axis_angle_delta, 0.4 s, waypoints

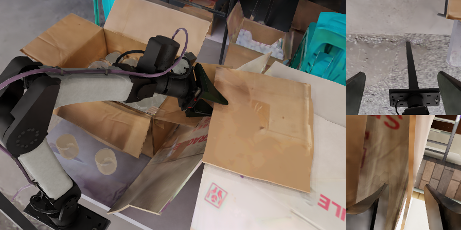R 358 -469 285, 50 -76 -42, 22 -35 91, 42. L 280 274 404, 47 1 -88, -1 -100 -2, 87. Camera -136 -588 870, 56 27 -78, 45 -89 1

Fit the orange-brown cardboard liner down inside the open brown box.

right position: 1.0 0.0 0.6; rotation: 0.19 -0.65 0.73 2.9; gripper: 2.4
